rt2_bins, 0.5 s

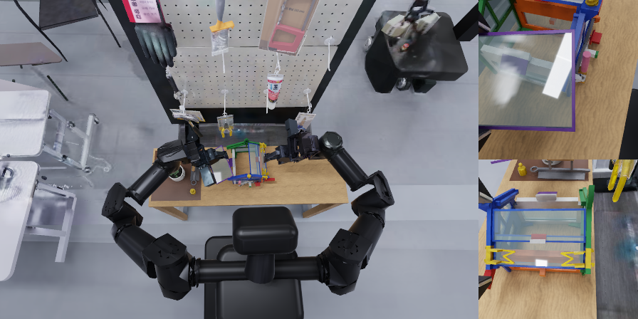R 417 -105 266, -2 50 -87, 4 -87 -50, 75. L 437 135 214, 12 -42 -90, -30 85 -43, 92. Camera 63 48 1354, 32 -1 -95, -3 -100 0

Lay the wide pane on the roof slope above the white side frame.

0 128 128 128 128 128 128 73 143 94 124 121 117 92 131
